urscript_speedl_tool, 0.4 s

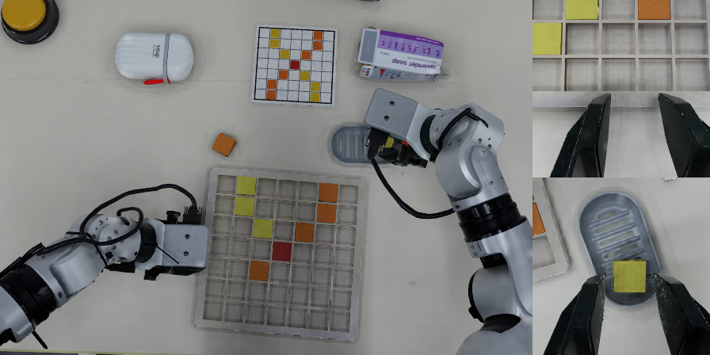R 149 821 202, -41 90 15, 36 1 93, 34. L -107 839 52, 58 81 -6, -9 -1 -100, 34. Camera 864, -2 98 18, 100 2 0

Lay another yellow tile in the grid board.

speedl(in_tool([-0.010, 0.003, 0.019, 0.00, 0.00, 0.01]), a=5) # right
rq_move(150) # right
speedl(in_tool([-0.013, 0.001, 0.019, 0.00, 0.00, 0.00]), a=5) # left
rq_move(150) # left
